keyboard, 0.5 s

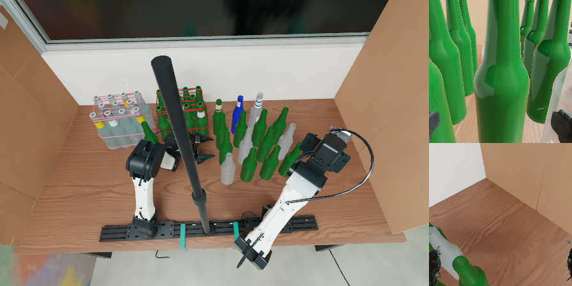R 371 603 384, 61 38 70, 75 0 -66, 91. L -28 855 536, 99 1 10, 10 0 -99, 92. Camera 1008, -1 84 55, 100 1 0

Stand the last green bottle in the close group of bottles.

R> x1 L> a25 r29 s2 k1 e1
